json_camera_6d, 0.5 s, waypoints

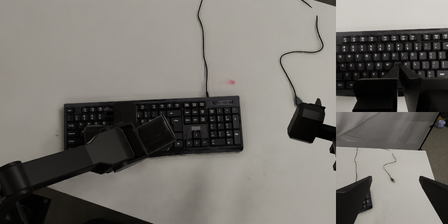R 306 -2 672, 21 -55 81, 96 26 -7, 86. L -93 45 926, -4 -19 98, 100 -4 3, 0. Camera 956, 0 -23 -97
{"right": {"position": [0.306, -0.002, 0.672], "rotation": [0.169, -0.792, -0.587, 0.963, 0.259, -0.073], "gripper": 0.086}, "left": {"position": [-0.093, 0.045, 0.926], "rotation": [-0.033, -0.981, -0.193, 0.999, -0.040, 0.031], "gripper": 0.000}}

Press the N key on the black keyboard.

{"right": {"position": [0.306, -0.002, 0.672], "rotation": [0.169, -0.792, -0.587, 0.963, 0.259, -0.073], "gripper": 0.086}, "left": {"position": [-0.101, 0.064, 0.933], "rotation": [-0.034, -0.981, -0.193, 0.999, -0.041, 0.031], "gripper": 0.000}}
